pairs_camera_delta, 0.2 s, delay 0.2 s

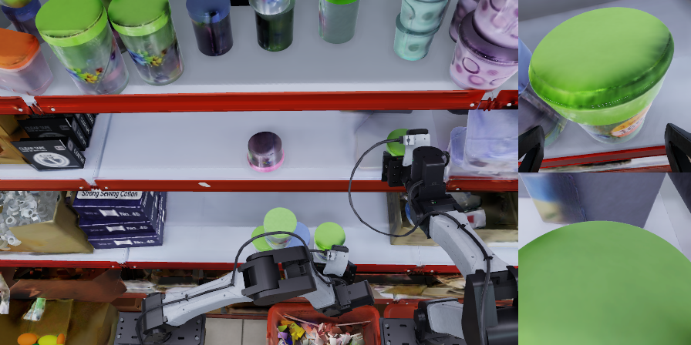R 341 -43 1124, -2 -52 85, 100 -8 -3, 74. L 193 245 1334, 3 -50 87, 99 13 4, 93. Camera 1339, -6 -52 -85

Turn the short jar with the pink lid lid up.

R: position x=+1 y=+43 z=-65 rotation rx=+1.8 ry=-0.3 rz=+0.1 grip=-6 | L: position x=-18 y=-59 z=-118 rotation rx=-2.6 ry=+8.7 rz=+4.0 grip=+6
